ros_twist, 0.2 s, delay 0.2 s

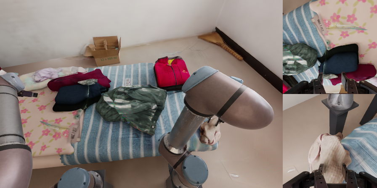R 286 -525 48, -40 27 -87, 56 83 0, 45. L 403 521 338, 45 -34 -83, 36 92 -18, 45. Camera -107 -31 901, 63 -4 -78, -8 -100 -2

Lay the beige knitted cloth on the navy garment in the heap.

right_twist: {linear: {x: 0.000, y: 0.000, z: 0.000}, angular: {x: 0.00, y: 0.00, z: 0.00}}
right_gripper: {position: 0.005}
left_twist: {linear: {x: 0.000, y: 0.000, z: 0.000}, angular: {x: 0.00, y: 0.00, z: 0.00}}
left_gripper: {position: 0.045}
